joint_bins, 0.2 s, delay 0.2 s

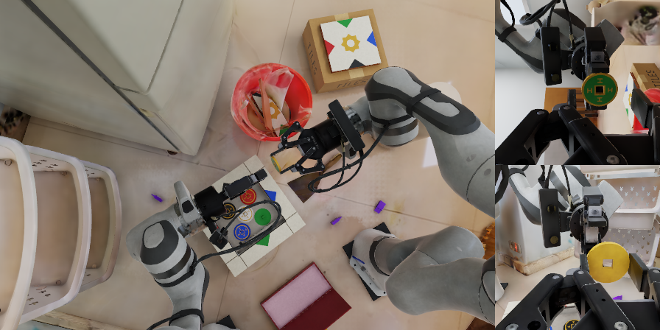R joints 9 -4 -20 -147 80 84 39, 403 -111 327, 0 100 0, 100 0 -3, 44. L joints -29 -4 13 -147 -102 100 55, 397 -58 329, 0 -100 0, 0 0 -100, 57. Camera 373 42 1100, 8 -11 -99, -49 -87 5

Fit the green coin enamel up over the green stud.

128 128 128 128 128 128 128 12 128 128 128 128 128 128 128 166
